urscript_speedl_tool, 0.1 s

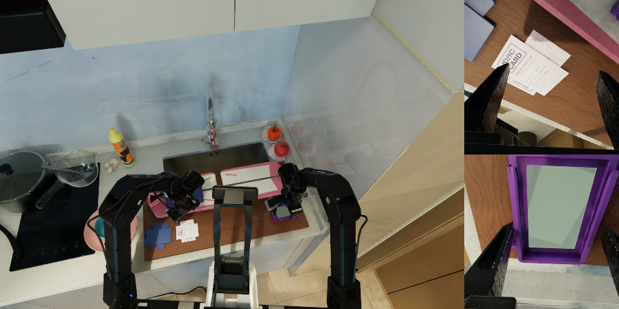R 241 1027 456, 0 100 2, -28 -2 96, 73. L -169 992 406, -3 100 2, 72 1 69, 71. Camera 1071, 1 82 57, 100 -1 0

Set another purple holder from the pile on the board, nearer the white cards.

speedl(in_tool([0.004, -0.005, 0.006, -0.01, -0.03, -0.02]), a=5) # right
rq_move(111) # right
speedl(in_tool([-0.044, -0.070, 0.020, 0.11, -0.06, -0.12]), a=5) # left
rq_move(62) # left
